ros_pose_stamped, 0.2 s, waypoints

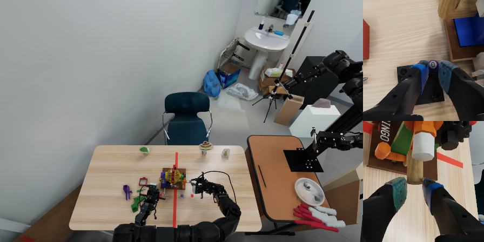R 350 -128 97, 45 74 -50, 76 -4 64, 15. L 326 114 27, 75 -14 -64, -18 -98 0, 11. Camera -68 -62 1273, 62 0 -78, -1 -100 -1
right_pose: {position: {x: 0.3504, y: -0.1284, z: 0.0969}, orientation: {x: -0.518, y: -0.693, z: -0.500, w: 0.048}}
right_gripper: {position: 0.0151}
left_pose: {position: {x: 0.3261, y: 0.1136, z: 0.0272}, orientation: {x: 0.902, y: -0.080, z: 0.422, w: 0.040}}
left_gripper: {position: 0.0112}

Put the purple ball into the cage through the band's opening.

right_pose: {position: {x: 0.3501, y: -0.1281, z: 0.0971}, orientation: {x: -0.514, y: -0.693, z: -0.503, w: 0.051}}
right_gripper: {position: 0.0000}
left_pose: {position: {x: 0.3236, y: 0.1023, z: 0.0665}, orientation: {x: 0.902, y: -0.084, z: 0.422, w: 0.035}}
left_gripper: {position: 0.0000}
